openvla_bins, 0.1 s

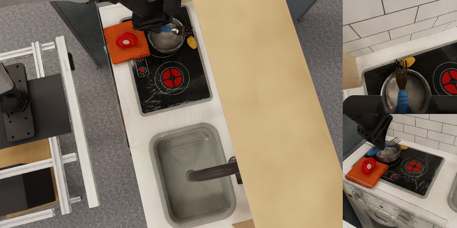R -37 -223 787, 58 19 79, -9 98 -17, 18. Camera 793, 0 -17 -99

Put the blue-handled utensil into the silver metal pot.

128 128 128 128 128 128 0
